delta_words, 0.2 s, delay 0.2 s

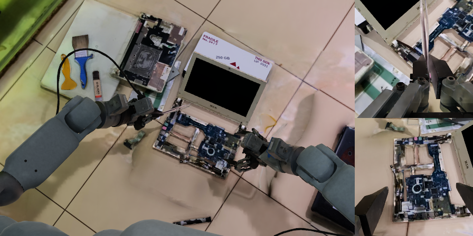R 156 1296 262, -62 73 30, 43 -1 90, 84. L -51 1335 373, 67 71 21, 32 -1 -95, 6. Camera 1467, 0 97 26, 100 0 0

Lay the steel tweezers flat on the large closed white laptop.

R right 40 up 17 near 21 cw 12 tipleft 1 open 17 L left 28 down 1 away 45 ccw 13 close 6
